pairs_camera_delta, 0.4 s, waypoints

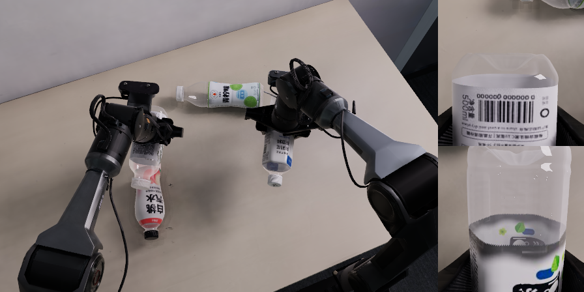R 136 -35 914, 0 32 95, 99 16 -5, 62. L -151 -35 915, 6 4 100, 99 11 -7, 62. Camera 945, 0 -43 -90

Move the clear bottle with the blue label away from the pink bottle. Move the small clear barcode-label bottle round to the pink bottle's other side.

R: position x=+127 y=-39 z=+14 rotation rx=-0.5 ry=-3.4 rz=-10.0 grip=-40 | L: position x=+105 y=+53 z=-15 rotation rx=-4.7 ry=-0.1 rz=+1.8 grip=-41
